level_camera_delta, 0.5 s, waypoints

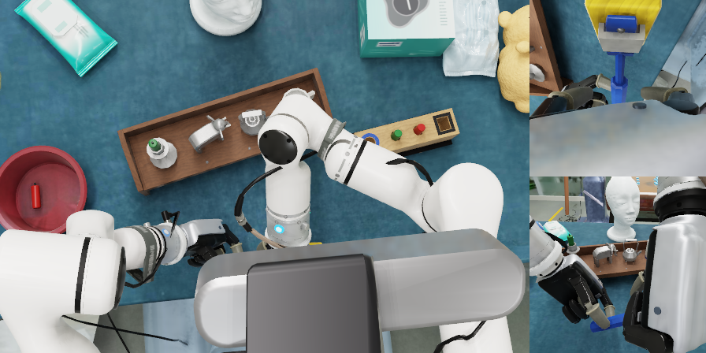R 6 939 1, -38 89 24, 33 37 -87, 48, tips -6 64 132, -6 134 139, -13 89 82, -31 89 77, -50 95 73. L -42 974 -8, 69 28 -67, 17 83 52, 17, tips -6 75 127, -5 118 135, 6 83 82, 24 84 76, 43 90 74. Camera 1111, 0 99 15, 100 0 0

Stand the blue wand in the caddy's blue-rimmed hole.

R493516504500500500497i500500500 L500500500500500500483t500499500i500499500r500500500l500500500
